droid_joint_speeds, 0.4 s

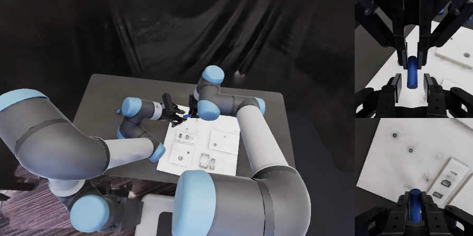R joints -182 -84 114 -116 -79 67, 470 -86 135, -7 19 -98, -94 -34 0, 14. L joints -216 -73 135 -196 -115 23, 454 -42 135, 26 -72 -64, -94 -35 0, 30. Camera 40 -42 951, 44 3 -90, 10 -100 2

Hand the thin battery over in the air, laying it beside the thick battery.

[0.00, 0.00, 0.00, 0.00, 0.00, 0.00, 1.00, -0.01, 0.01, -0.01, -0.01, 0.00, 0.00, 1.00]
